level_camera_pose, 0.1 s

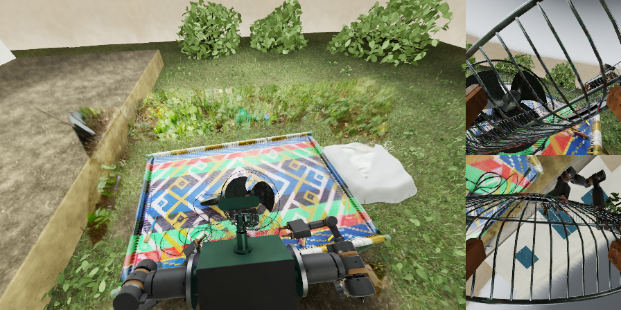R 266 1105 381, -98 17 -14, -1 -67 -74, 72. L -180 1110 336, 71 -33 63, 58 -23 -78, 72. Camera 1442, -2 73 68, 100 3 0
R566776345402517486499433426072 L455778334571467563558477422072

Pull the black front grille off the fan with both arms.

R567776347403511477506424436072 L455780335573463557558489419072
